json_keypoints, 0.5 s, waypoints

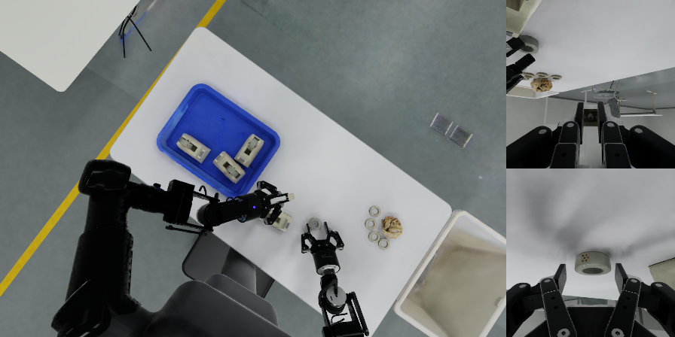R 292 -135 21, 55 44 -71, -63 78 0, 61. L 309 33 148, 58 -58 -57, 71 71 -1, 17. Camera 306 148 1003, 3 2 -100, 56 -83 0
{"right": {"points": [225.5, -188.5, 105.8, 317.4, -166.7, 21.3, 266.3, -103.5, 21.1]}, "left": {"points": [239.6, 102.5, 217.0, 322.0, 45.8, 148.2, 296.1, 19.8, 148.4]}}

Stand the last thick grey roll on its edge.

{"right": {"points": [226.6, -183.8, 102.5, 299.4, -138.7, 17.8, 286.9, -123.1, 17.8]}, "left": {"points": [239.5, 102.5, 216.8, 319.9, 43.8, 148.1, 297.9, 21.7, 148.3]}}
